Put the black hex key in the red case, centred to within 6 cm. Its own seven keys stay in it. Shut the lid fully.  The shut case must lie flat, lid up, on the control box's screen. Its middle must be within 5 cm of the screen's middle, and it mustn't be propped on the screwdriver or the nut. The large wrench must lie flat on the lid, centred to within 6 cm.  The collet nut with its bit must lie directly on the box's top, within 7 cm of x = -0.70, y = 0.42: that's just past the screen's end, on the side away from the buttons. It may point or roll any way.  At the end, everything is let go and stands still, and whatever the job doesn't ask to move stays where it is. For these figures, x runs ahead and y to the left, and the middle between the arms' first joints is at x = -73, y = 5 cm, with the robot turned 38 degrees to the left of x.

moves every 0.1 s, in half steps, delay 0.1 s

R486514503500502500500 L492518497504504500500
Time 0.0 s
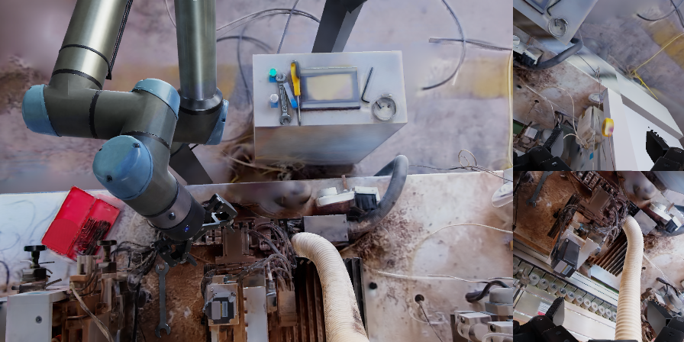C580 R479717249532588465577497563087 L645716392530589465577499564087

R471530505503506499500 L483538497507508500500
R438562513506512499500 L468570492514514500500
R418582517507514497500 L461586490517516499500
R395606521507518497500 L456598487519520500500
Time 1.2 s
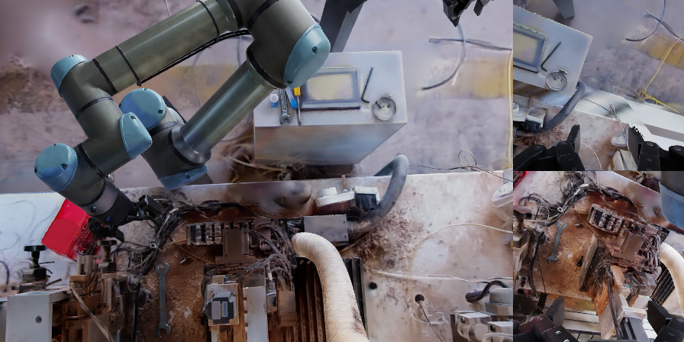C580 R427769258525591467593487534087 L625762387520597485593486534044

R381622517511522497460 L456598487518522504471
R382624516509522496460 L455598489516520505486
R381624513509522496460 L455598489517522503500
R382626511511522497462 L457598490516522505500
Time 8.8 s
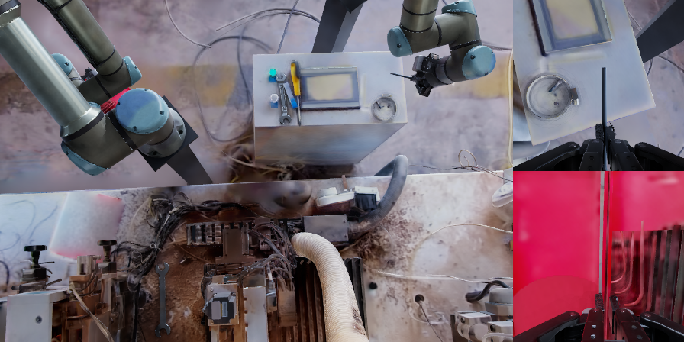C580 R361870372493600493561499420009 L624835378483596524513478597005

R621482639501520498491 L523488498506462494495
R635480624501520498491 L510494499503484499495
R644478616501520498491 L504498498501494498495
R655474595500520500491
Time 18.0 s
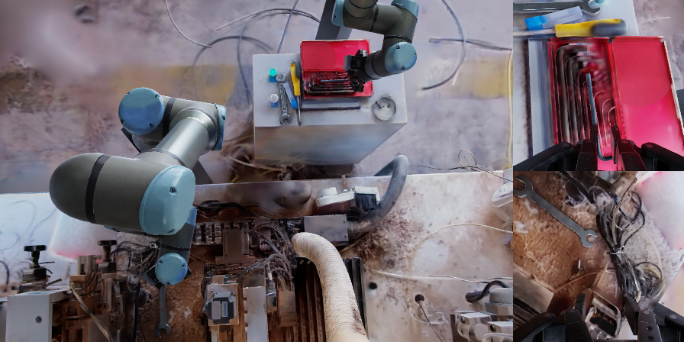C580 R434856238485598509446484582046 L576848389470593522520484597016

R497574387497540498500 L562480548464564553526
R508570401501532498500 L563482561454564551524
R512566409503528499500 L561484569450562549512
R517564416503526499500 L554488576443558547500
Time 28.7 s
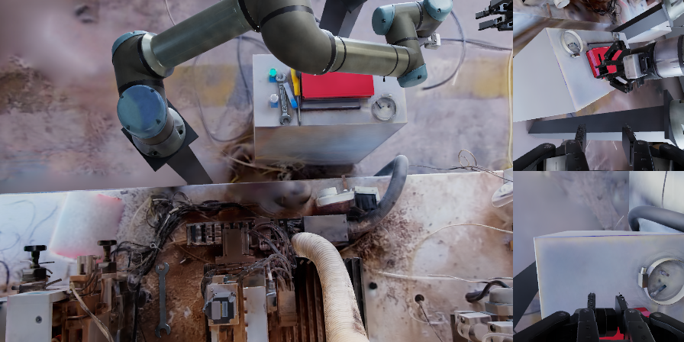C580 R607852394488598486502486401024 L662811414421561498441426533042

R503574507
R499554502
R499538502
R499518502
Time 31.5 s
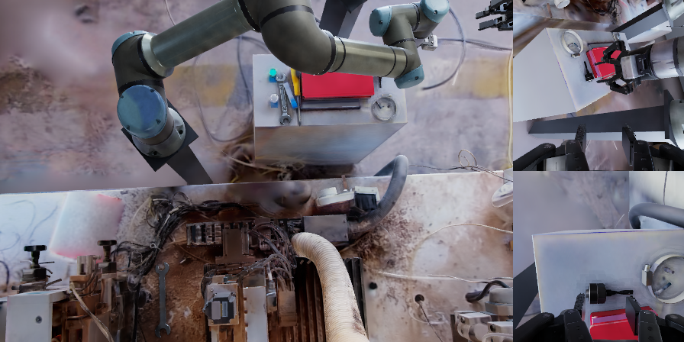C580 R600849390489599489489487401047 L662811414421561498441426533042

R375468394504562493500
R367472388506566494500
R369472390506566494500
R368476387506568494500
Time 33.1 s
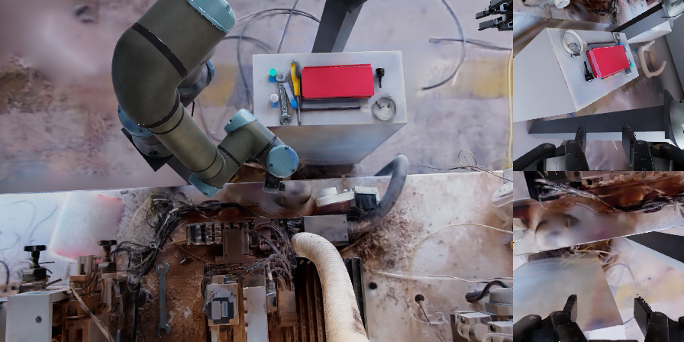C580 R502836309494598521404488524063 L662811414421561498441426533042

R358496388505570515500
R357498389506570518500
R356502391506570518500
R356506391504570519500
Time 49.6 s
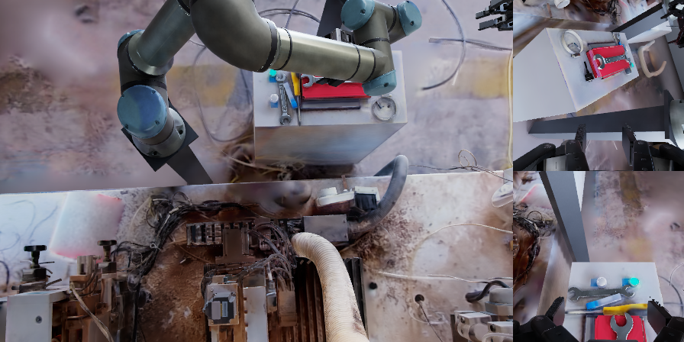C580 R541810376441580492495506600087 L662811414421561498441426533042

done
